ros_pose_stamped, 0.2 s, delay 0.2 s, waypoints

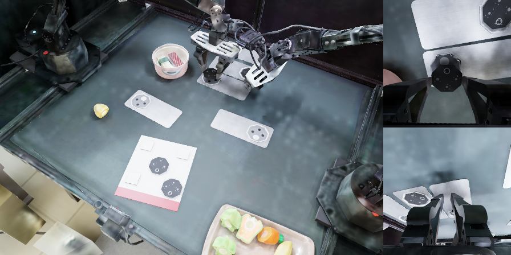R 200 -83 40, 11 45 -89, -97 26 0, 10. L 189 42 37, -1 -1 -100, -13 -99 1, 45. Camera -434 -263 683, 51 31 -81, 52 -86 0
right_pose: {position: {x: 0.1996, y: -0.0834, z: 0.0397}, orientation: {x: -0.592, y: 0.770, z: 0.146, w: 0.187}}
right_gripper: {position: 0.0097}
left_pose: {position: {x: 0.1891, y: 0.0419, z: 0.0374}, orientation: {x: 0.998, y: -0.067, z: -0.003, w: 0.003}}
left_gripper: {position: 0.0454}

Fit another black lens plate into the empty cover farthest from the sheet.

right_pose: {position: {x: 0.1997, y: -0.0740, z: 0.0319}, orientation: {x: -0.593, y: 0.767, z: 0.150, w: 0.192}}
right_gripper: {position: 0.0093}
left_pose: {position: {x: 0.1967, y: 0.0428, z: 0.0272}, orientation: {x: 1.000, y: 0.001, z: 0.001, w: 0.000}}
left_gripper: {position: 0.0414}
